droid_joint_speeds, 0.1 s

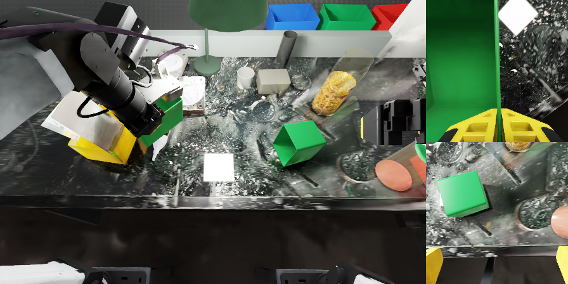R joints -22 70 80 -73 -11 -19, 257 -319 260, 47 1 -88, 0 -100 -1, 94. L joints -19 90 84 -68 0 25, 316 141 188, 25 -9 -96, -68 -72 -11, 2. Camera 59 -1 553, 50 1 -87, 1 -100 0

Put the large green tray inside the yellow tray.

[0.00, 0.00, 0.00, 0.00, 0.00, 0.00, 0.00, 0.46, 0.07, 0.15, -0.13, 0.03, -0.29, 1.00]
